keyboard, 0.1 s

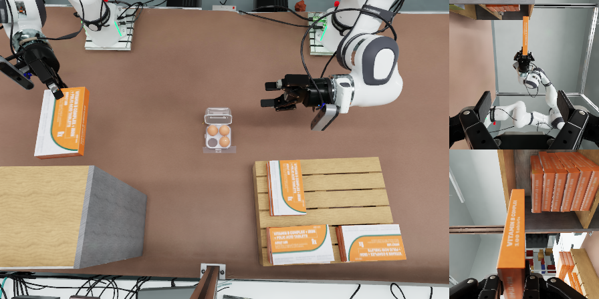R -427 634 355, 57 -3 -82, 3 100 -1, 25. L 103 634 363, -100 1 -5, -1 -100 0, 87. Camera 1040, 0 95 32, 100 0 0

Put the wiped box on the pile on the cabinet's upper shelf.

R> a1 s14 x25
